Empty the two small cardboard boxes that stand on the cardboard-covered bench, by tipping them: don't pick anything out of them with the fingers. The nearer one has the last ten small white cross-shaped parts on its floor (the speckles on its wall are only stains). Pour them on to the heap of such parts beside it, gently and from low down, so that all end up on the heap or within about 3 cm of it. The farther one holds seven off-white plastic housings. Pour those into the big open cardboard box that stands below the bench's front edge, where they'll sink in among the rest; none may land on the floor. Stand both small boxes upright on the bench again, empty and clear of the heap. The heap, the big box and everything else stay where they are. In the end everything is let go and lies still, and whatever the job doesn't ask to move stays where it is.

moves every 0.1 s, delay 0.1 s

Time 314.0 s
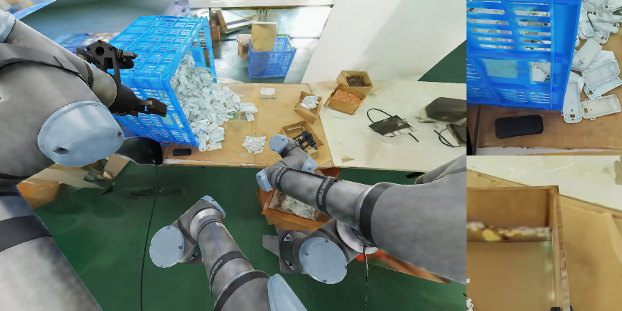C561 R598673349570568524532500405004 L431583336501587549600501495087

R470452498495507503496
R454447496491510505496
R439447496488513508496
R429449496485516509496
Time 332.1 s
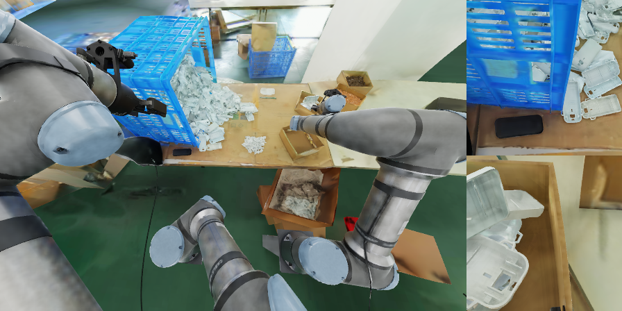C561 R640676428531574559588501453004 L431583336501587549600501495087

hold
hold
hold
hold
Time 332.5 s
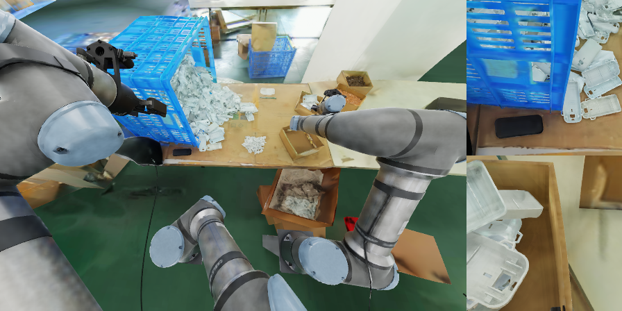C561 R640676428531574559588501453004 L431583336501587549600501495087

hold
hold
R500495500
R500490500
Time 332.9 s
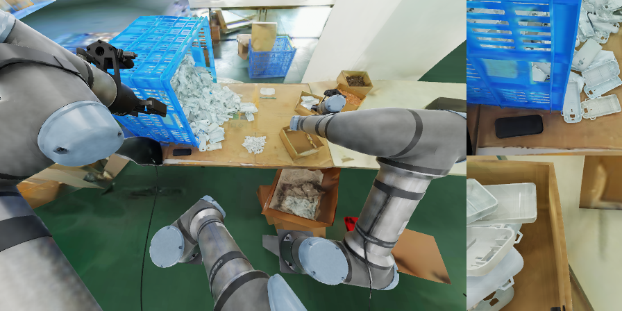C561 R640676428531574559588501453004 L431583336501587549600501495087

R500475500
R500460500
R500438499
R499421498
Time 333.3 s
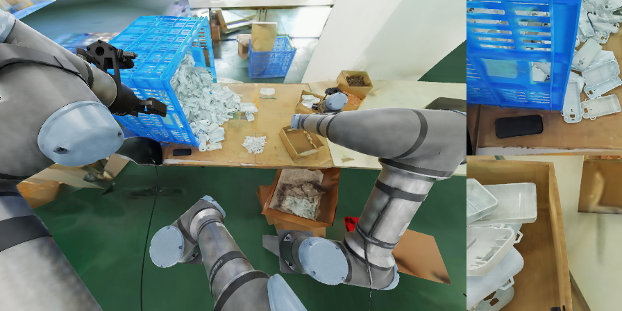C561 R640672428531575559588500453004 L431583336501587549600501495087

R486420476500506500496
R473424454500512499496
R458445430500519500496
R447465412500523499496
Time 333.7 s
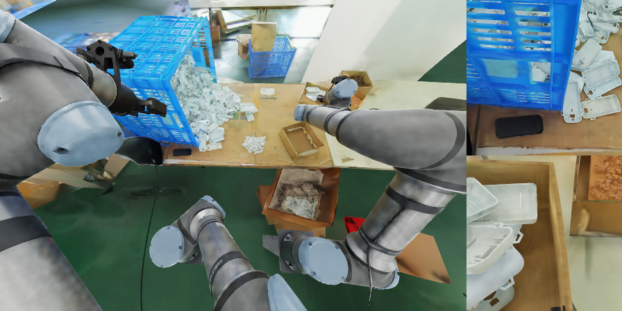C561 R638654423534575557586500449004 L431583336501587549600501495087

R441480402500526500496
R437489397500528499496
R435494395501529499496
R434496394501530499496
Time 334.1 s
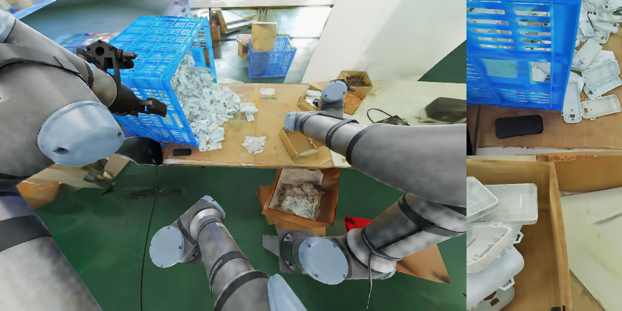C561 R624648401545575548574500432004 L431583336501587549600501495087

R433498394501531499496
R433498395501532499496
R432498395501533499496
R432498395501534499496
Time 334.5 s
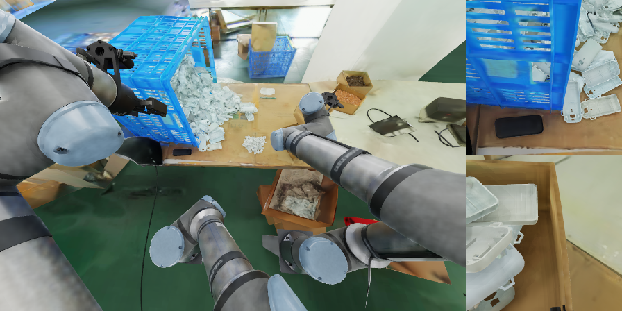C561 R607648376556575535554499416004 L431583336501587549600501495087

R432498395501535499496
R433497395501536499496
R435497396501536498496
R436497397500537498496
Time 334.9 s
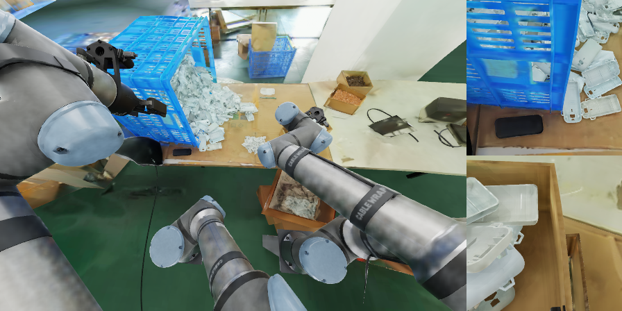C561 R590648352563575518528499404004 L431583336501587549600501495087

R439496401501537498496
R441496403500538499496
R445504405500538499496
R447512407500538499496
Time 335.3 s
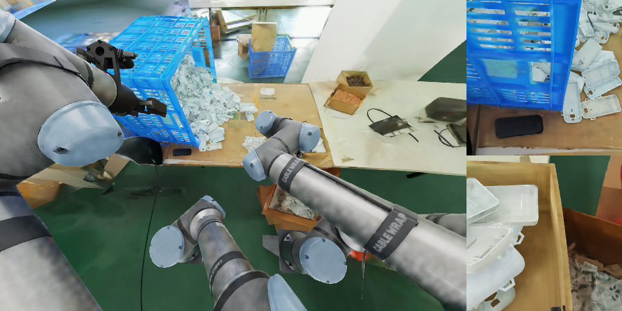C561 R575648328566575498497499400004 L431583336501587549600501495087

R453528413500536499496
R458542419500534499496
R468551434500528499496
R476555448500522499496
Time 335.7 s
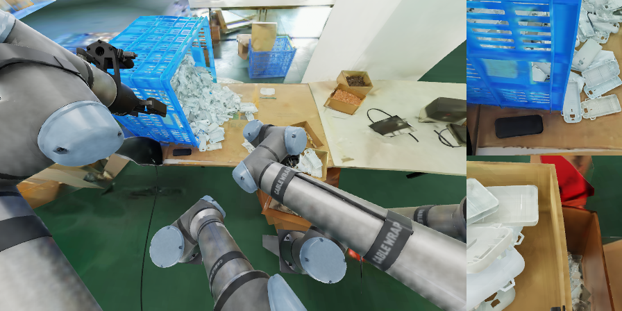C561 R563653307563575478468499405004 L431583336501587549600501495087

R484548465500515499496
R491539478500509500496
R495526487500505500496
R498516493
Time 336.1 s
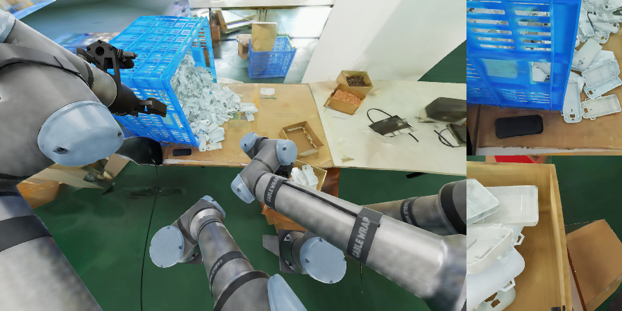C561 R558665297559574469454500411004 L431583336501587549600501495087

R499509496
R499504498
R500502499
hold
